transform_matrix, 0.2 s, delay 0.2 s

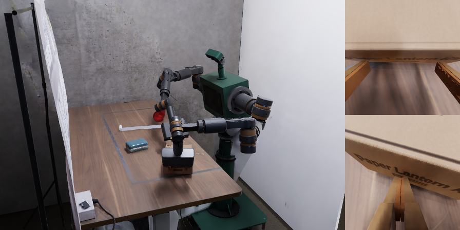R 404 256 57, 2 69 -72, 100 -3 0, 0. L 495 471 65, -20 -52 -83, -93 37 -1, 72. Camera 963 1675 803, -32 -88 -34, -94 34 0
right matrix: 0.024 1.000 0.018 0.404 0.724 -0.030 0.689 0.256 0.689 -0.003 -0.724 0.057; gripper: 0.000
left matrix: -0.310 -0.929 -0.203 0.495 -0.769 0.370 -0.521 0.471 0.559 -0.005 -0.829 0.065; gripper: 0.072

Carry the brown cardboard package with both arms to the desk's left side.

right matrix: 0.025 0.999 0.021 0.404 0.722 -0.032 0.691 0.260 0.691 -0.002 -0.723 0.038
left matrix: -0.313 -0.926 -0.209 0.496 -0.764 0.376 -0.524 0.476 0.564 -0.004 -0.826 0.045
